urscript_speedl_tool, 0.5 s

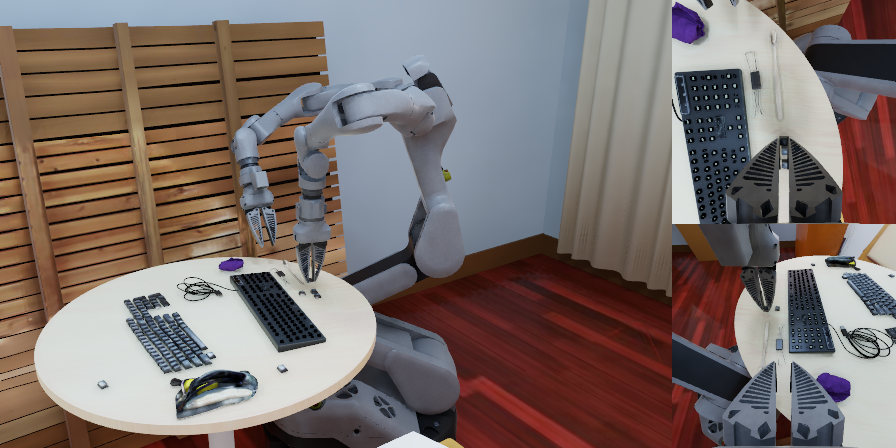R -211 726 1833, 24 81 -53, -91 0 -41, 26. L -73 768 1670, -3 100 -1, 94 3 34, 14. Base. Camera 809, 0 34 94, 100 0 0

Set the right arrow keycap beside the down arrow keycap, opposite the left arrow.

speedl(in_tool([0.000, -0.001, 0.000, 0.00, 0.00, 0.00]), a=5) # right
rq_move(197) # right
speedl(in_tool([0.000, 0.006, 0.026, -0.01, 0.00, 0.01]), a=5) # left
rq_move(236) # left
set_base([0.000, 0.000, 0.000])
